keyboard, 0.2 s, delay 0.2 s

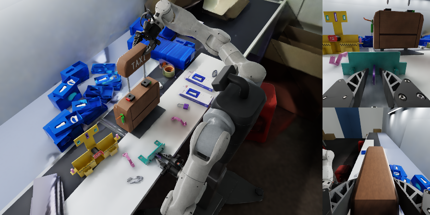R -112 754 980, -53 44 -73, -81 0 59, 60. L -19 1209 656, -74 8 67, 67 0 74, 25. Camera 1227, 0 77 64, 100 0 0

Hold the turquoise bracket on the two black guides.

R> x41 L> x25
